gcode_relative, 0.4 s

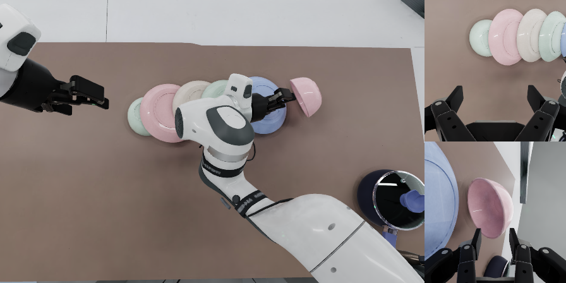R 686 -223 128, 31 -85 -43, 17 -39 90, 42. L 606 253 292, 1 -26 -96, 7 -96 26, 88. Camera 459 6 755, 17 -2 -99, 0 -100 2

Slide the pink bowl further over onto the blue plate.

T1 G91 G1 X-0.1 Y0.2 Z0.5 A0.1 B0.0 C0.2 S42.2
